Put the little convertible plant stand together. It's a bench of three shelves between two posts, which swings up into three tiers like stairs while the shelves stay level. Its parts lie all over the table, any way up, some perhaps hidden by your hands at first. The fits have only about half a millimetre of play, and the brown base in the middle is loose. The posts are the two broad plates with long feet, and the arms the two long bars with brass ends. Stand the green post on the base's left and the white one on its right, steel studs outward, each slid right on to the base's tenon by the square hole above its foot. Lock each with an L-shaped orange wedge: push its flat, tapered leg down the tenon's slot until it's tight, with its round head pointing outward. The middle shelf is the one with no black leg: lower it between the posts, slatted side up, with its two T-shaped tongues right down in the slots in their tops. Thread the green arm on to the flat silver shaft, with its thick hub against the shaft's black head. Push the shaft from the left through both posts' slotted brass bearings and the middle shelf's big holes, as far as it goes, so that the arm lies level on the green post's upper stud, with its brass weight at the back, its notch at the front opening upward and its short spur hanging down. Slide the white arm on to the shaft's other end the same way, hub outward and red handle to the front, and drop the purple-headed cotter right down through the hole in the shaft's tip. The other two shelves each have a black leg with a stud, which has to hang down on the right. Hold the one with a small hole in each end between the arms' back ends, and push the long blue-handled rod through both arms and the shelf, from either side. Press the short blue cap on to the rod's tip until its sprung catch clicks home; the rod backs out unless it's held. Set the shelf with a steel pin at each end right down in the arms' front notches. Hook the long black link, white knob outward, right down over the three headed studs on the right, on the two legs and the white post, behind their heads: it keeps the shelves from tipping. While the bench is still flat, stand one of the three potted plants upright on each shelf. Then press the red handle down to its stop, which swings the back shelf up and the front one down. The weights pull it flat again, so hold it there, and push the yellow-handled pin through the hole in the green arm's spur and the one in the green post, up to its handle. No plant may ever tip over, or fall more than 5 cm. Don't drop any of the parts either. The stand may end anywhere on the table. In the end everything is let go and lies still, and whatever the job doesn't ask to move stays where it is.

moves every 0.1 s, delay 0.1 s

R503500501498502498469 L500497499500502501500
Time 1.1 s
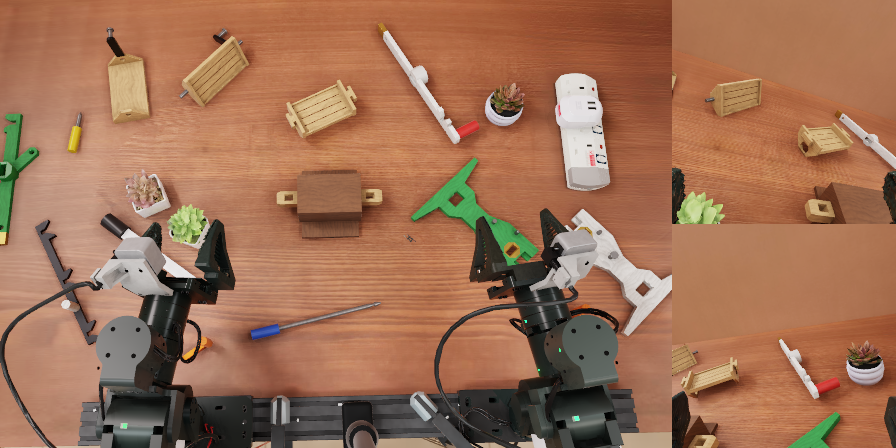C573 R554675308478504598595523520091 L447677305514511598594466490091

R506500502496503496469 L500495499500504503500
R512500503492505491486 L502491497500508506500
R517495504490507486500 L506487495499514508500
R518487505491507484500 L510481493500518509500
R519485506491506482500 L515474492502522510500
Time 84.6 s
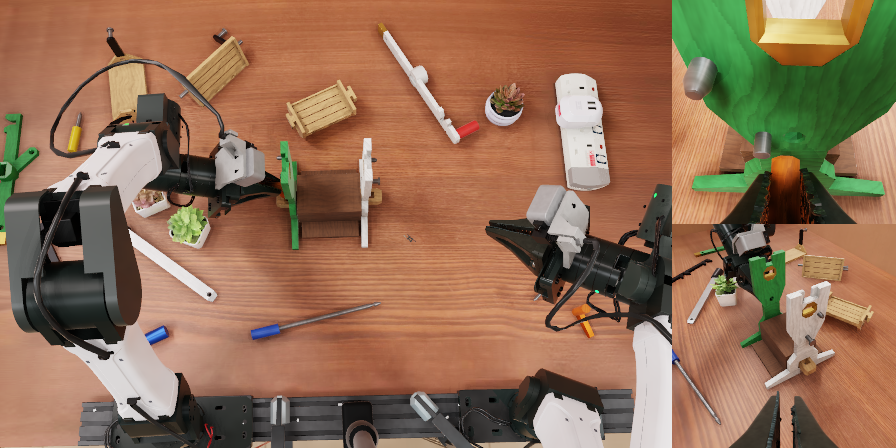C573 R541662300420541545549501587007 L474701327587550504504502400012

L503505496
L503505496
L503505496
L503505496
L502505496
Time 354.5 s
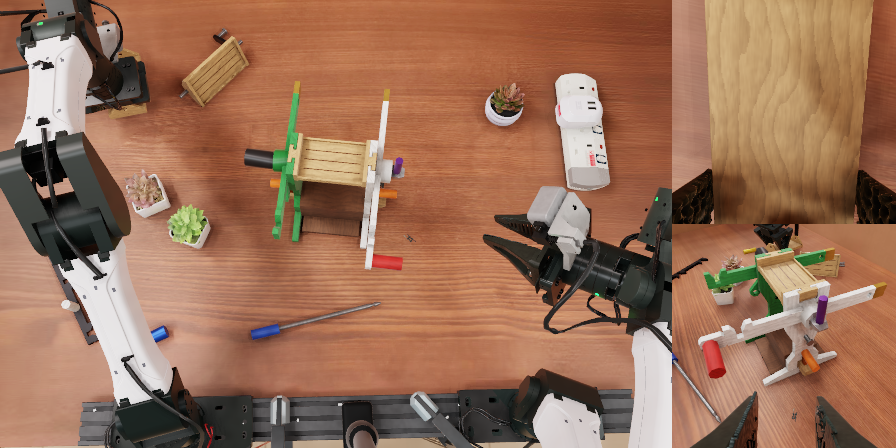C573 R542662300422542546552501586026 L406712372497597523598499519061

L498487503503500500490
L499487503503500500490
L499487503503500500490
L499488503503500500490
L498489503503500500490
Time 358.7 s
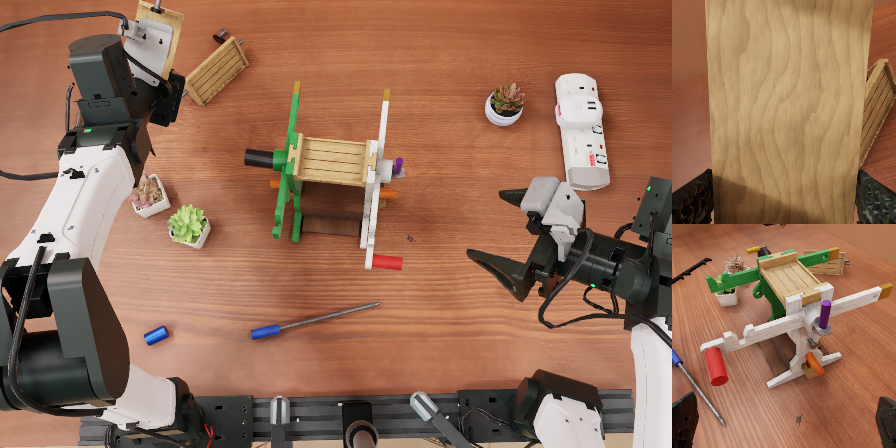C573 R537659304420544541549509587083 L429677365494553585590540482061

R474478528478503508500 L523495486511514512490
R472479530476504508500 L523495486511515512490
R471480531475504508500 L524496486511515512490
R469480531475504507500 L525495486511515512490
R469480531475504507500 L526496487511515512490
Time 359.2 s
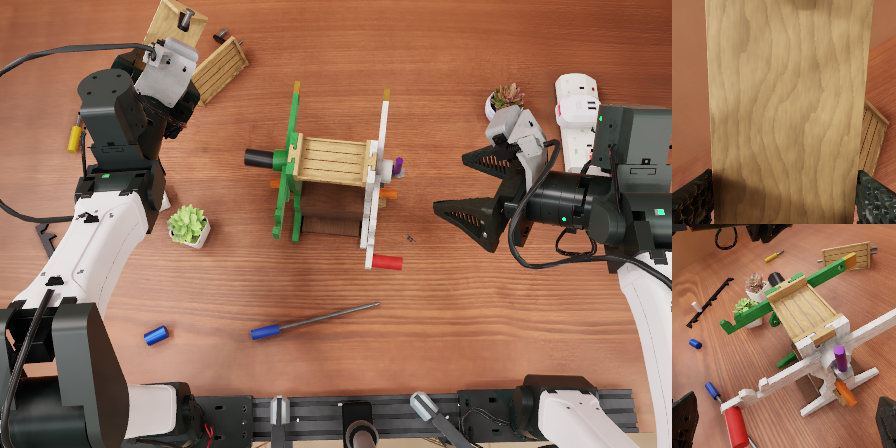C573 R527654313416547528548537580083 L436669362502533595579557479061

R467480530476503507500 L525496487511515512490
R466480528476502508500 L525496487511515512490
R466481527476501508500 L526497487511516512490
R465481527476501508500 L527496487512516512490
R464481527476501508500 L527497487511516512490
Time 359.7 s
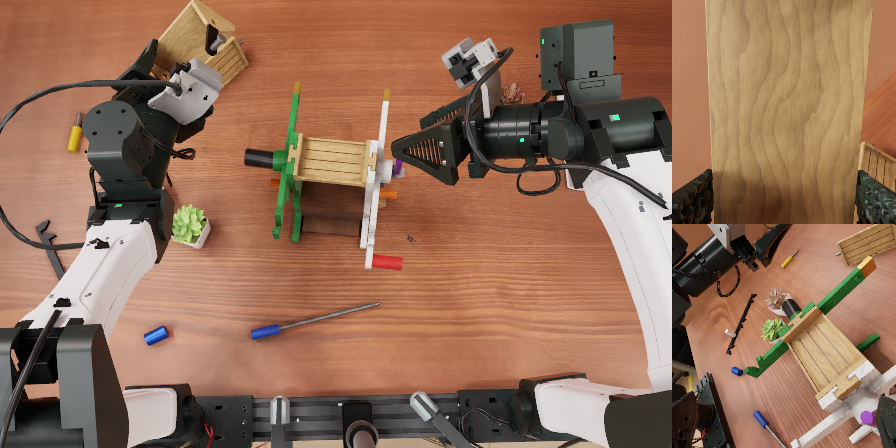C573 R514650326413548515546564562083 L444660358515510598565574482061

R463481527476500509500 L527497487511516512490
R463481526476500509500 L527500489511516512490
R463482526475499509500 L527505490510516512490
R463482525476499509500 L528507490509516512490
R463482525477499509500 L528510491508516512490
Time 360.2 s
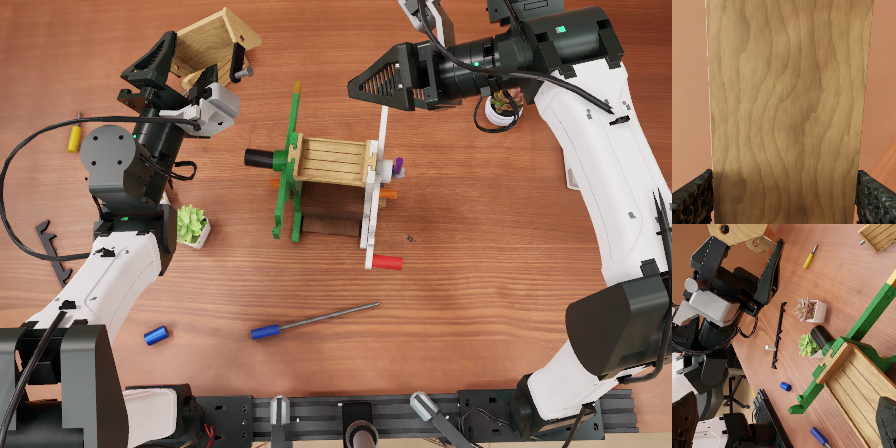C573 R502646338410543501540584537083 L453650354533489594550586492061

R464484521478499508500 L527506492509515512490
R465486519479499508500 L527501494510515512490
R463490515481499508500 L525502494509514511490
R463494511484499507500 L522504496508513510490
R466496507486498505500 L519504498506511508490
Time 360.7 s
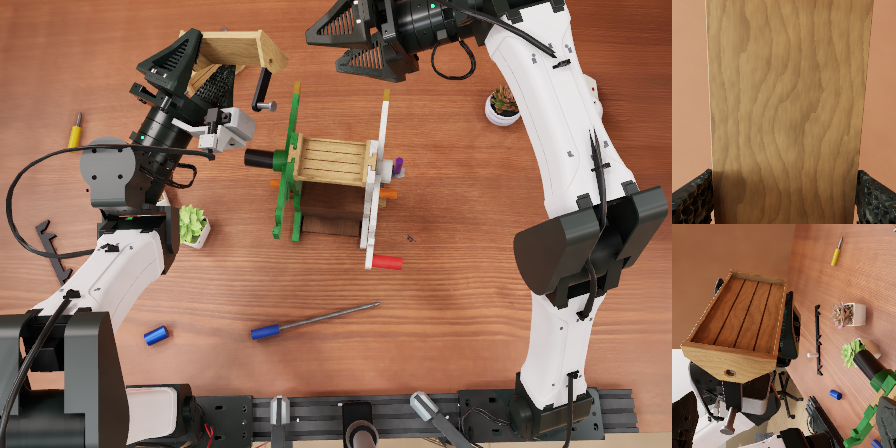C573 R489644346407535492534593514083 L461644349551477583535593504061

R474495503490498504500 L514506501503508506490
R480492498495499503500 L511505502502506504490
R483490494498499503500 L509504503502505503490
R484488491 L508505505501504502490
R487489488 L507506506500503502490
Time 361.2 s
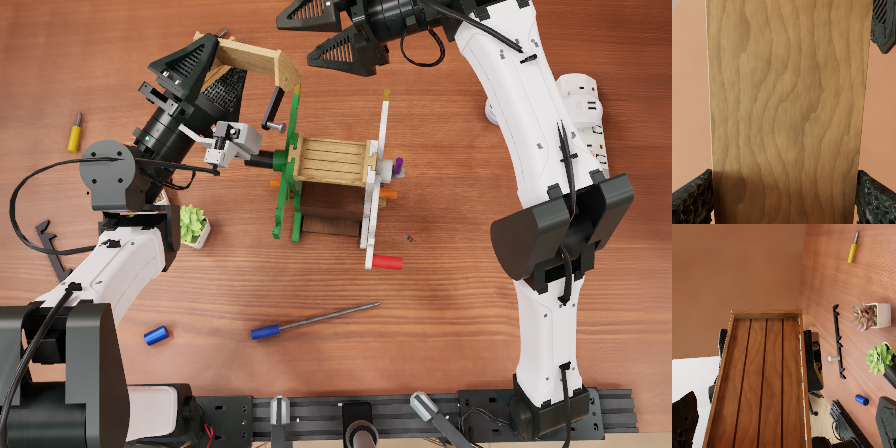C573 R483643348406532490531595506083 L465642347559475576529595508061

R490486489 L506507506
R494486491503499502500 L502505506499501500490
R497485493504499502500 L499502507499500499490
R499485493503499502500 L496501507499499499490
R500484493504499502500 L495501507499498499490
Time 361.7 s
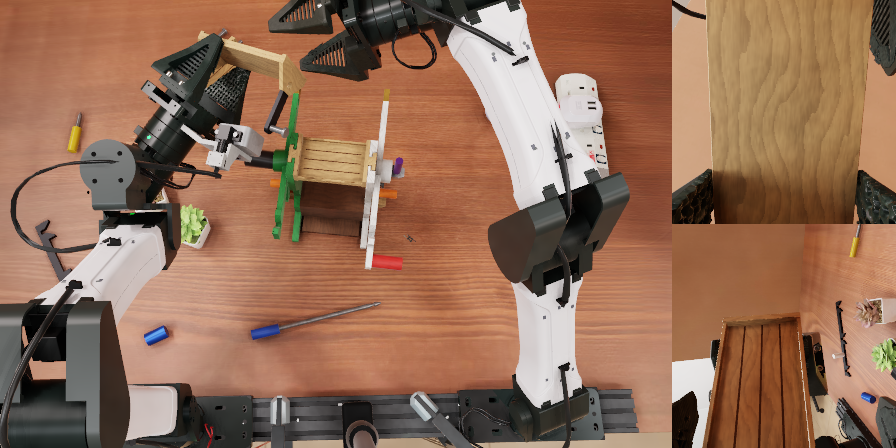C573 R481643347406531490531595504083 L466641347561475575528596510061

R500484493504499502500 L496501507
R499484493504499502500 L497501507
R499484493504499502500 L497501507
R499484493504499502500 L497502507
R499485494503499502500 L497502506
R499489495502499502500 L497503506
R498494497 L497505506498499499490
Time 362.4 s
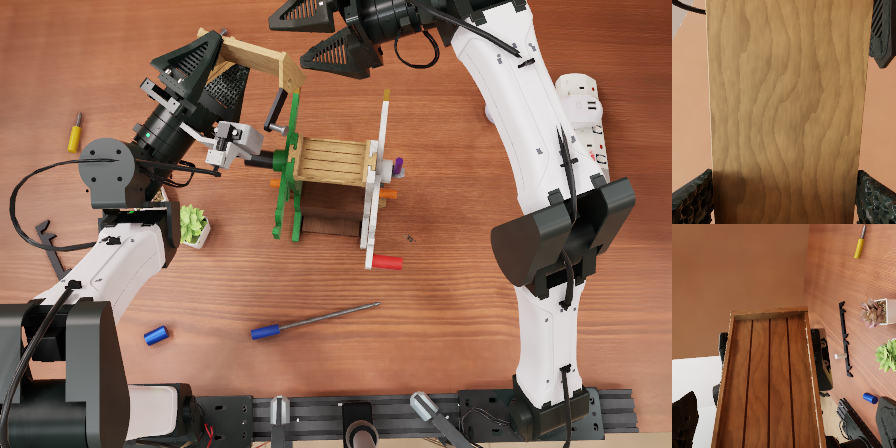C573 R482640346405531490530595506083 L466640347561474575528595511061

R498497498 L497505505498499499490
R498499499 L497505503498499499490
L497501502
L498501501
L498501501
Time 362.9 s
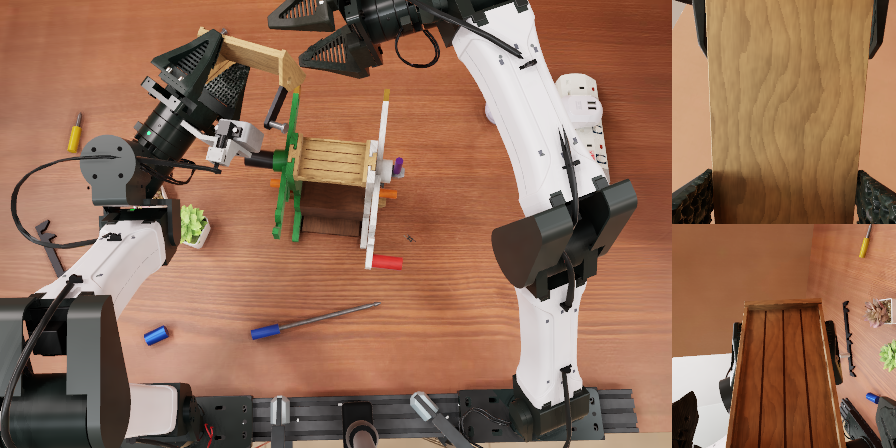C573 R481639346405530490529595506083 L466641348561475575528596510061

hold
hold
hold
hold
R497502500
R494502499
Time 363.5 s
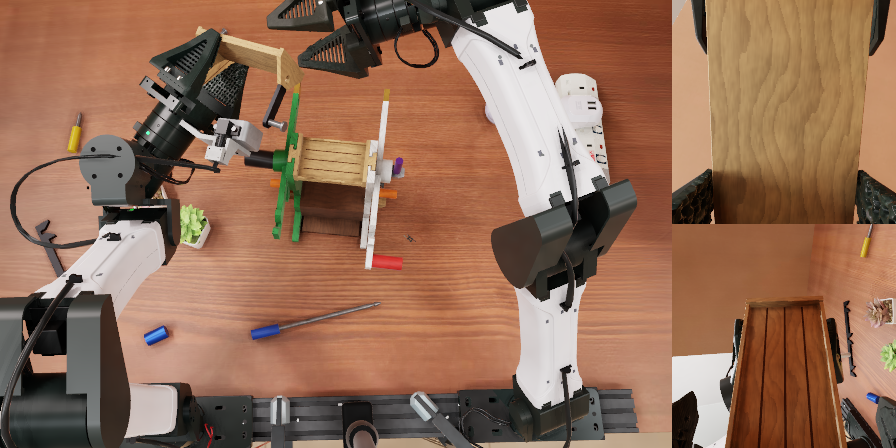C573 R481639346405529490529595507083 L465642348560475576528595509061

R493504497500500500500
R493506497
R493506497
R493506498498501500500
R493507499
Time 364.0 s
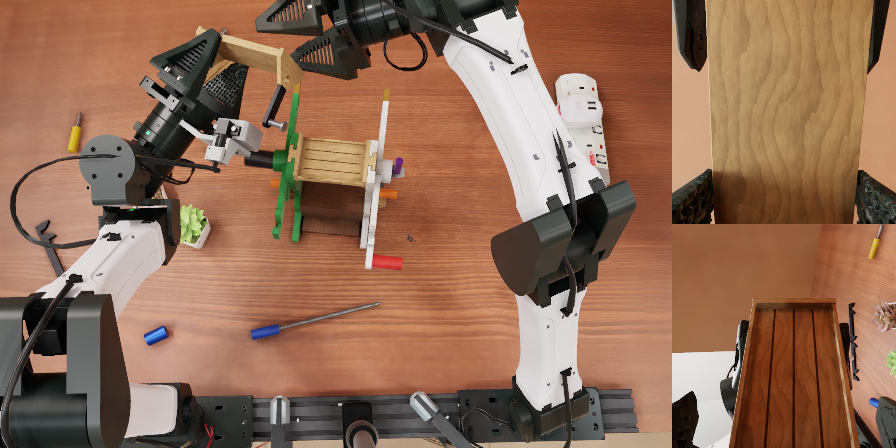C573 R477639345404527489526596510083 L465642348560475576528595509061

R494508499497502498500
R494508500497502498500
R495507501498502498500
R495507501498502498500
R494508501499502497500
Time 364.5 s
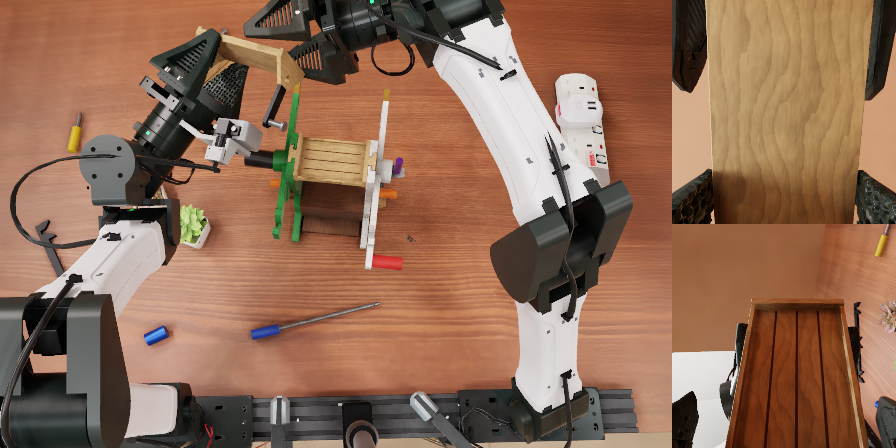C573 R474640344404526488525596509083 L465642348560475576528595509061

R493508501499502497500
R494508502499502497500
R494509504499503498500
R494510505499503498500
R496511503498503497500
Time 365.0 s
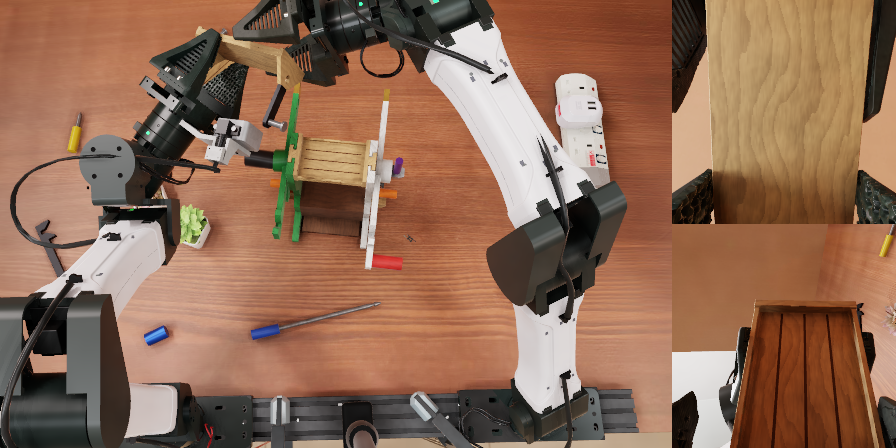C573 R471640343404526488525596509083 L465642348560475576528595509061

R498509503498503497500
R500508504499502497500
R501507504499502498500
R501506504499502498500
R501506504500502498500
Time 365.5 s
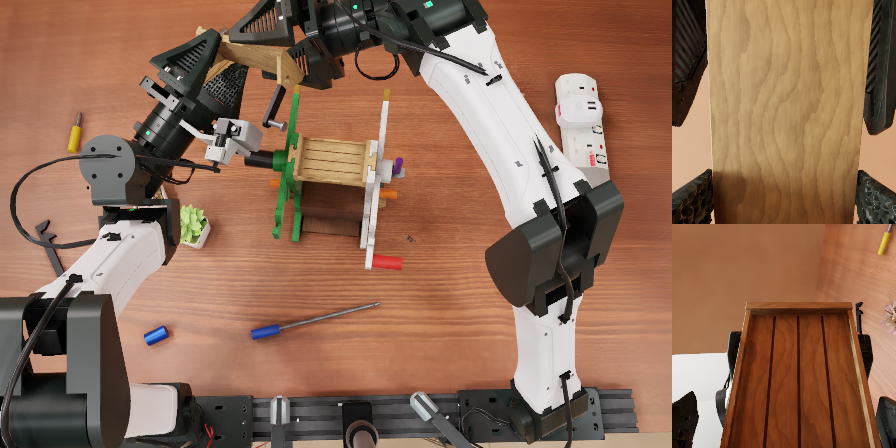C573 R470641343404527488526596508083 L465642348560475576528595509061

R501506504
R501505503
R501505502
R501504501
R500503501
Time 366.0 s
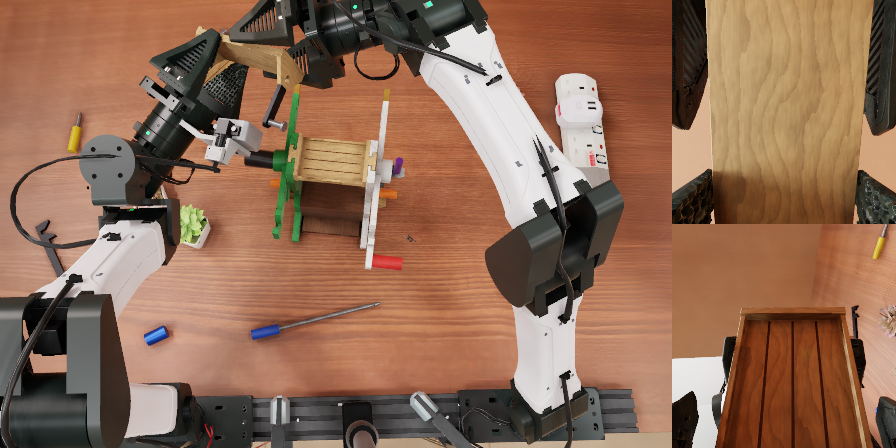C573 R471642344405528490528596508083 L465642348560475576528595509061

hold
hold
hold
R500501501500500500460
R500501501500500500460
R500501501500500500460
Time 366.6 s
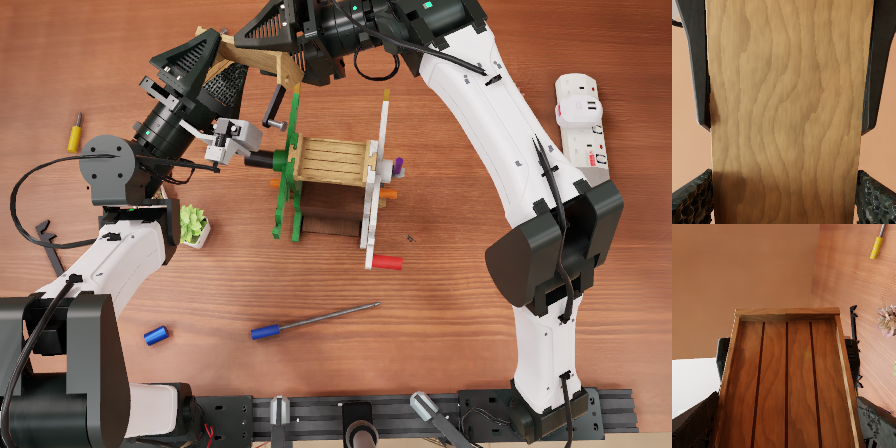C573 R471642344405528490528596508062 L465642348560474576528595510061

R500501500500500500460
R500501500500500500460
hold
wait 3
L500500500500500500515
L500500500500500500515
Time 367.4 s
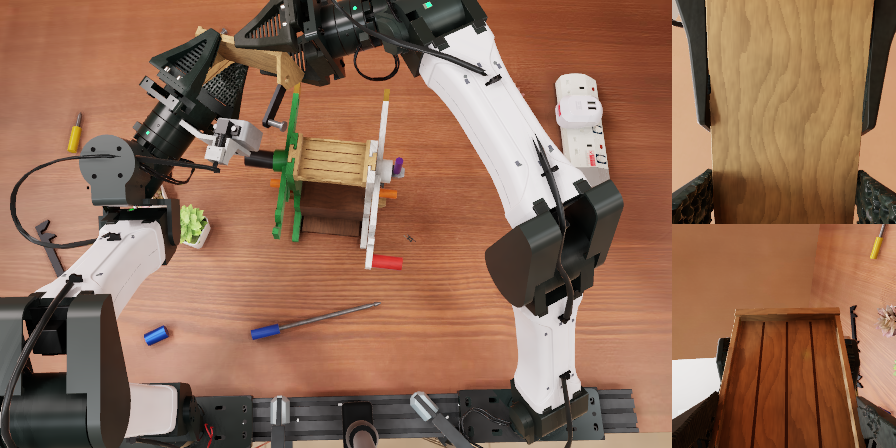C573 R471642344405528490528596508062 L465642348560475576528595509062

L500500500500500500513
R500497500
R500497500
R500497500
R500497500 L497500498499499499500
R500497500 L494501496
R500497500 L488504487
R500497500 L485506480499499499500
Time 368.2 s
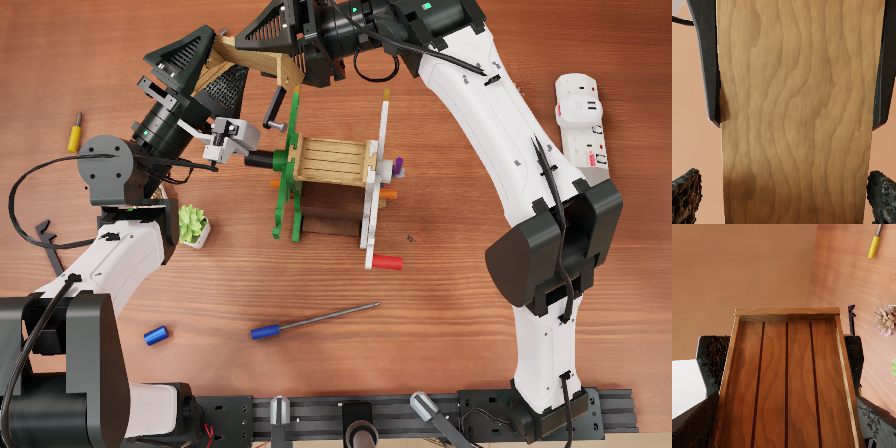C573 R471643344405529490528596507062 L463642348559475577529595509075

R500497500 L489505478
R500497500 L494502479
R500497500 L496503480
R500497500 L497504481
R500497500 L498503483
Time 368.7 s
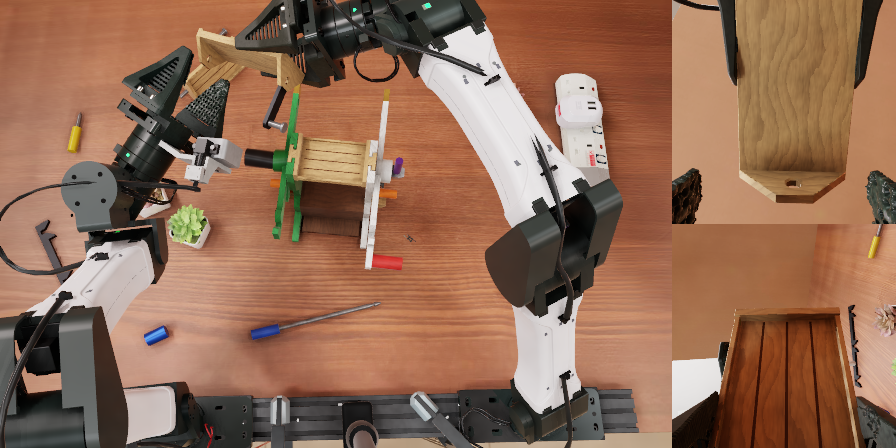C573 R471643344405529490528596508062 L458644343557475578529595510075

L499503485
L500502487
L505501491500503501500
L508499494501504502500
L510498496502504502500
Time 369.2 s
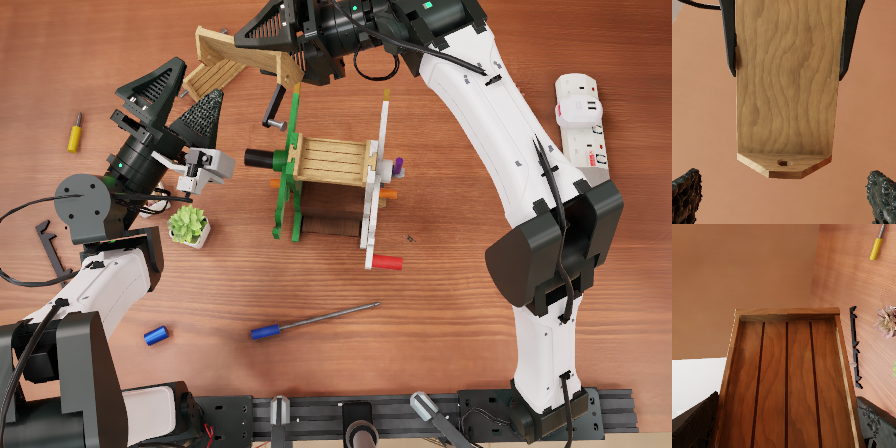C573 R471642344405529490528596508062 L456645341557475578530595509075

L510498496502504502500
L508498497502503502500
L507498497502503502500
L507498497502503502500
L507498497502503502500
L507498497502502502500
L506498498
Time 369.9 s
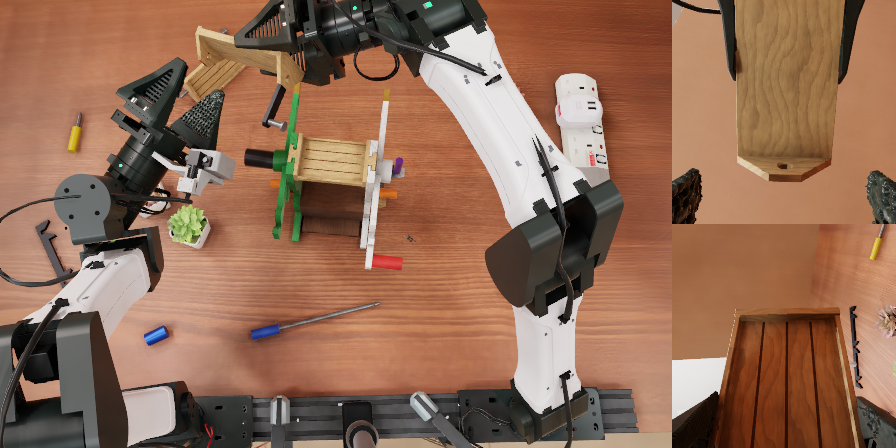C573 R471642344405529490528596508062 L457645340558475577529595509075

L505498498
L503498499
L501498499
hold
hold
